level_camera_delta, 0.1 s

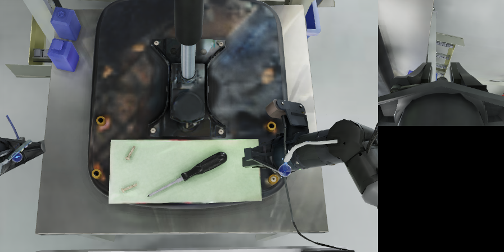R 124 817 186, -57 82 5, -82 -57 -8, 8. L -338 789 211, -10 87 48, -98 0 -19, 24. Camera 919, 0 95 30, 100 0 0

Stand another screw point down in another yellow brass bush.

R499494497485517511496 L500500500500500500501
